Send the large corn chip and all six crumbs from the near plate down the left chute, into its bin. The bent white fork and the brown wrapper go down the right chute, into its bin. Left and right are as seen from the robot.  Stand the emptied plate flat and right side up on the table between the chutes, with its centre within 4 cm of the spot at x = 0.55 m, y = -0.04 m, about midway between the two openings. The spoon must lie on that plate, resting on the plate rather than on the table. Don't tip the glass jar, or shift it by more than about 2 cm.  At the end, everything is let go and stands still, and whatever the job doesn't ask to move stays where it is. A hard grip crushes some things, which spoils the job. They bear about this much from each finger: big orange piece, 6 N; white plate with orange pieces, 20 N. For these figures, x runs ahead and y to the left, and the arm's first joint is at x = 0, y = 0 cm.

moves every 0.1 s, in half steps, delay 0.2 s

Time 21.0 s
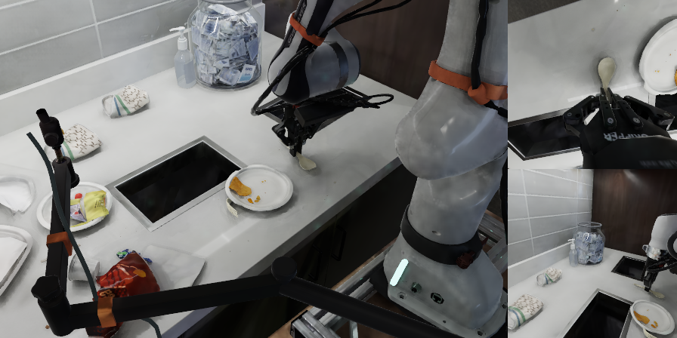C540 R528678476500600500412500452011e563520418

R505504503
R505504503
R505504503
R506504501
R504504500
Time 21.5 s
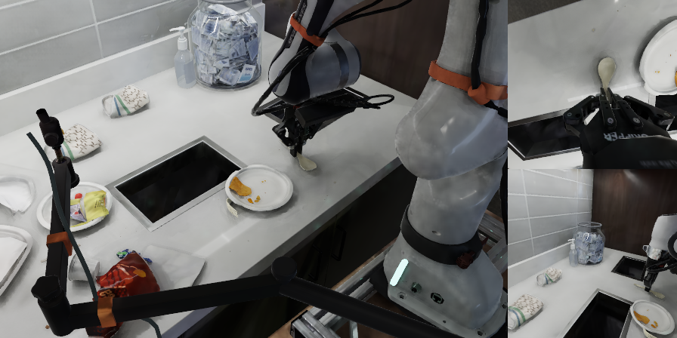C540 R529678476500600500413500451011e563520418

R502504501
R498504499
R496504500
R496504500
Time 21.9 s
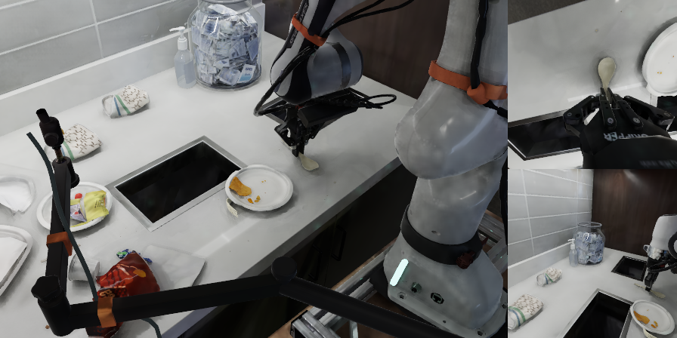C540 R530678476500600500413500451011e563520419

R496502500
hold
hold
hold
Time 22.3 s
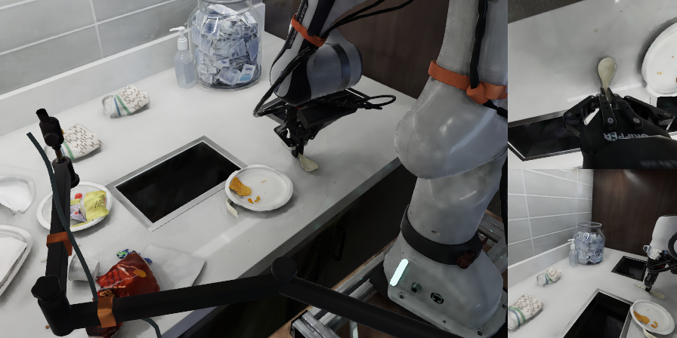C540 R529679476500600500413500451011e563521419

hold
R499500502500500500524
R499500502500500500524
R499500502500500500523
R499500502500500500514
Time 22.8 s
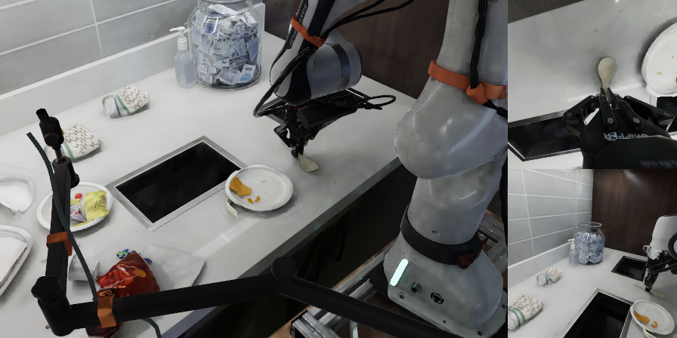C540 R529679476500600500413500451020e563521419

hold
hold
hold
hold
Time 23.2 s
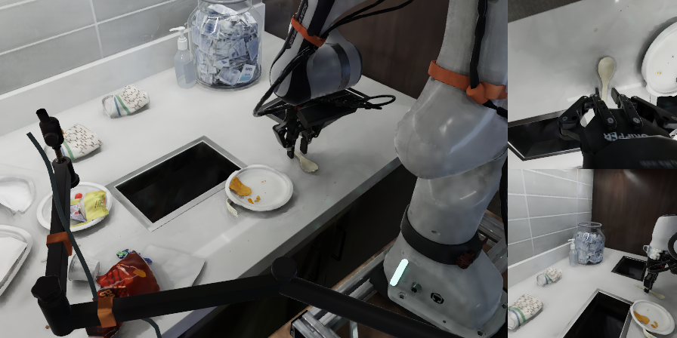C540 R529679476500600500413500451034e563521419

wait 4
R501484491500500500488
R502468480500500500488
R494440462491496516490
R489414443481494528500
R485410438468488546500
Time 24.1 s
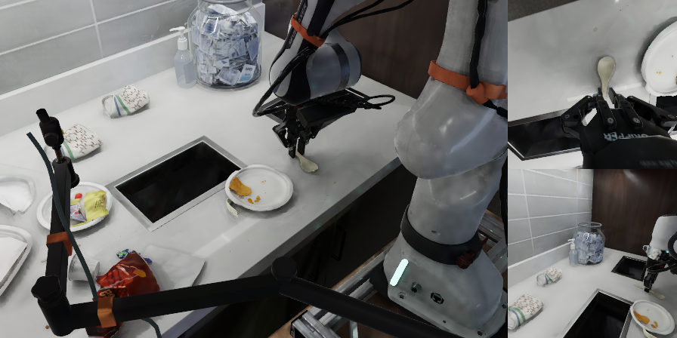C540 R528678476498600499413498451022e564520417

R484414444462482561500
R481430457463480564500
R478446471464480562500
R481462485473486547500
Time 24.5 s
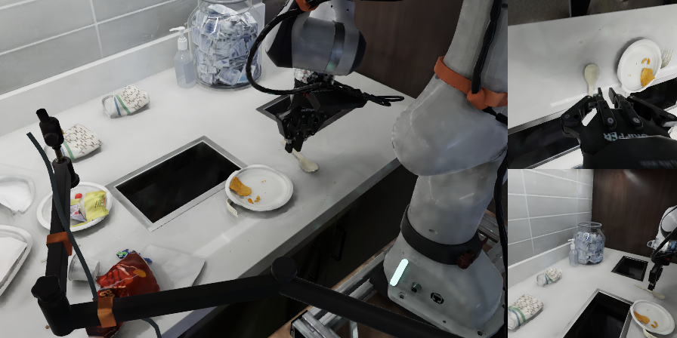C540 R525668468474595481420468450022e569517411

R483474490480490535500
R488488493488492521500
R491496492491494511500
R495498493494496506500
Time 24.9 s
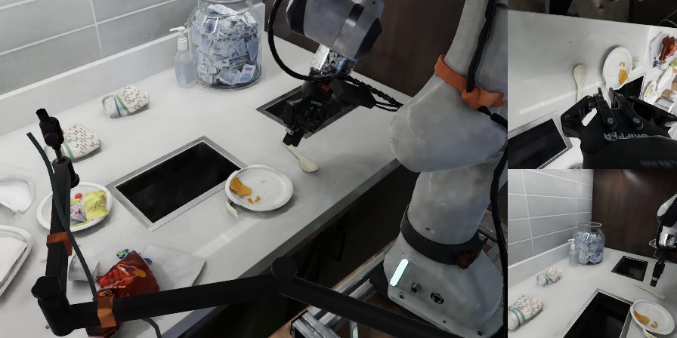C540 R523663466457585470431447450022e571517412

R497496494495498504500
R499494495
R500494493
R500494496
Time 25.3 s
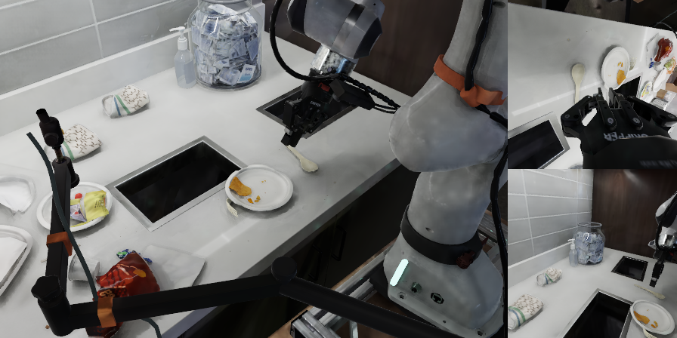C540 R522663466456584468433446450022e571517413

R500496496
hold
hold
hold
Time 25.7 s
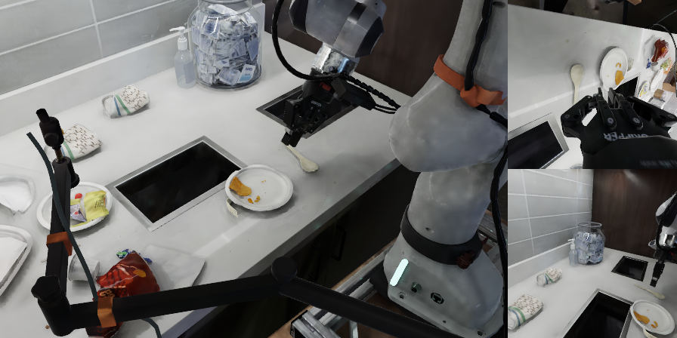C540 R522663466455583467433444451022e571517413

hold
hold
hold
hold
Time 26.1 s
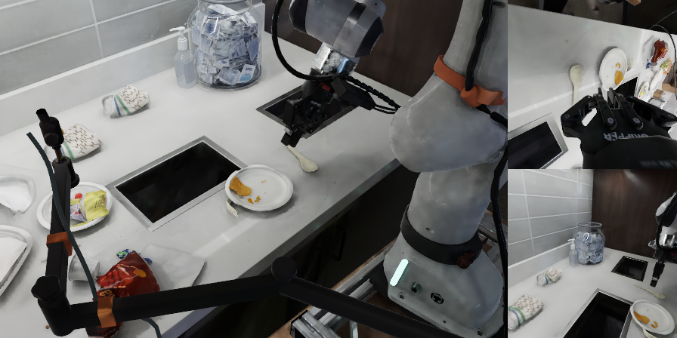C540 R522663465455583467434444450022e571517413

hold
R501512487
R499524474
R497546450
R498568432
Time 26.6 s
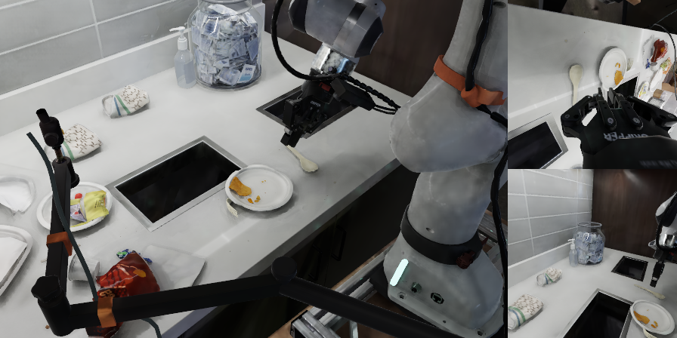C540 R521663465454582467434443451022e571517414

R500578440
R501580454503496495500
R501562475503496495500
R500546488503498495500
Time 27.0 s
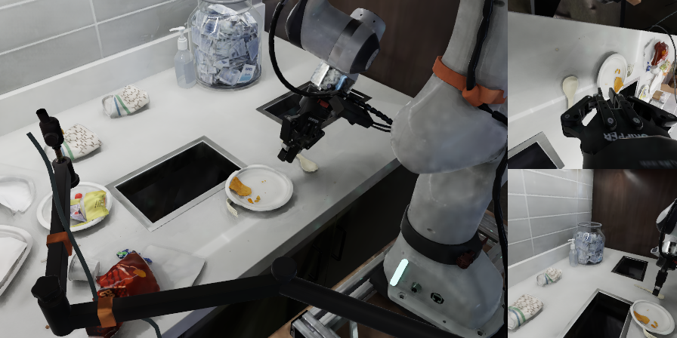C540 R520671456453582466434442452022e569518416

R498530496
R494520499
R493514500
R493512500
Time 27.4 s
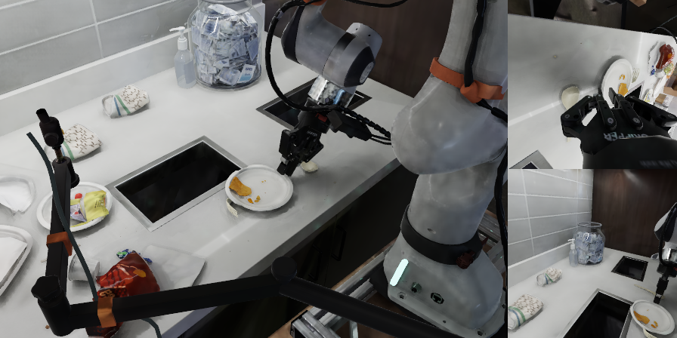C540 R520675454454582465434442452022e566520419

R497512501
R499512502
R501512503
R502512504
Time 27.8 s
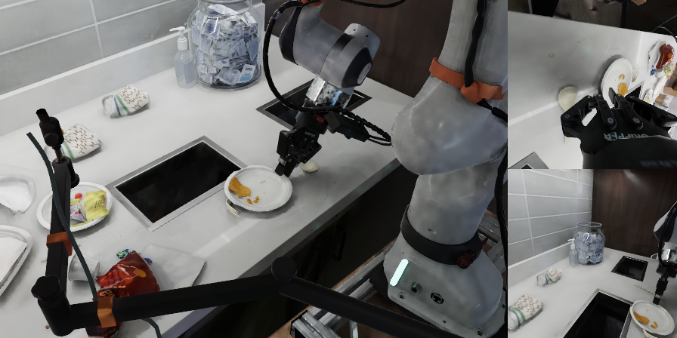C540 R519675453454582466434442452022e566520419

R502512504
R502510501
R502508501
R502506501
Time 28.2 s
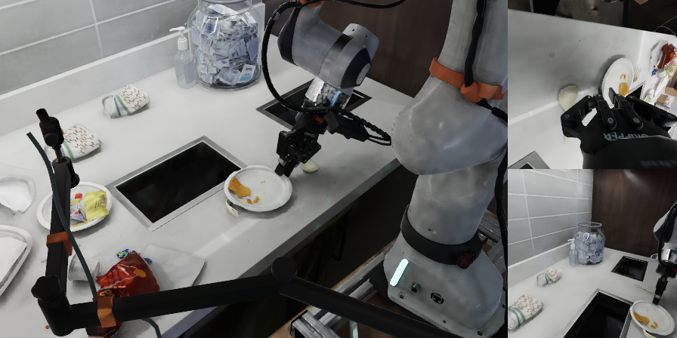C540 R519676454455583467434444451022e566520419

hold
hold
hold
R501498503
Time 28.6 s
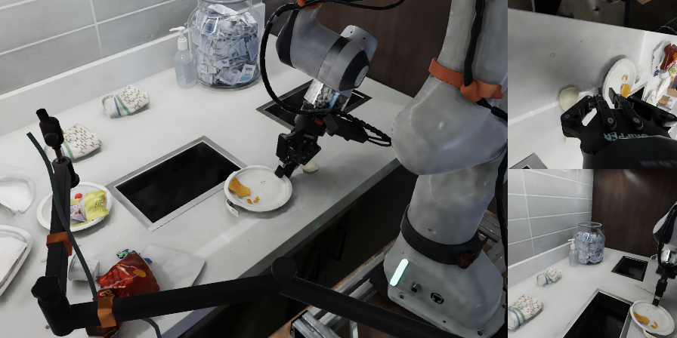C540 R519677453456583467433445450022e565520420

hold
hold
hold
hold
hold
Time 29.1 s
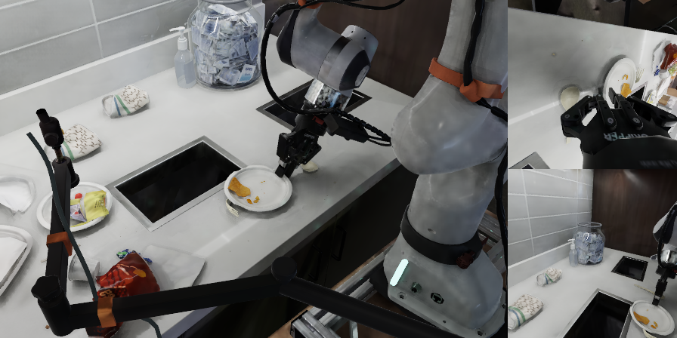C540 R519677454455583467433445450022e565520420

R497498498
R497500498499498502500
R495500497
R495500497499496502500
R497500498
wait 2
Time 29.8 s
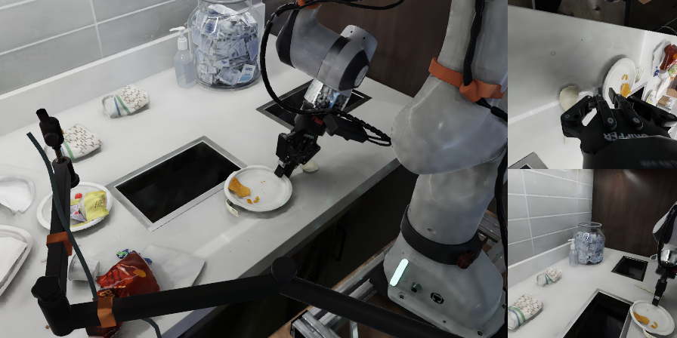C540 R518677454455583467434444449022e565521420

hold
hold
hold
hold
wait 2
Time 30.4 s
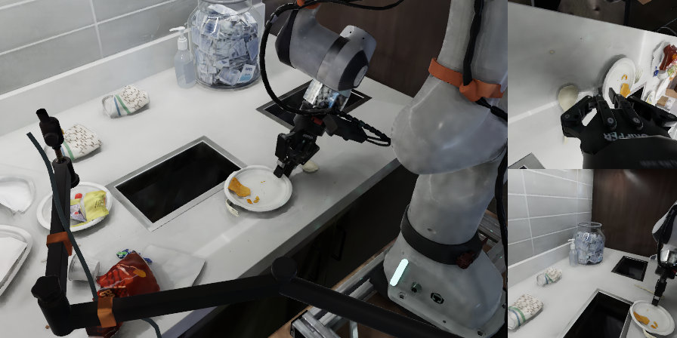C540 R518677454455583466435444449022e565521420

hold
hold
R502500501501500498488
R502500501501500498488
R502500501501500498490
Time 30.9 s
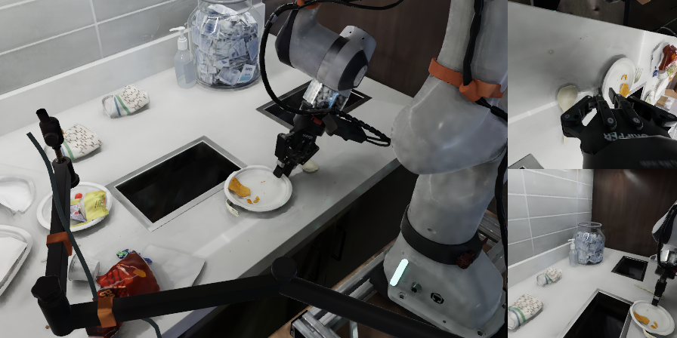C540 R518677454455583466435444449020e565521420

hold
hold
hold
hold
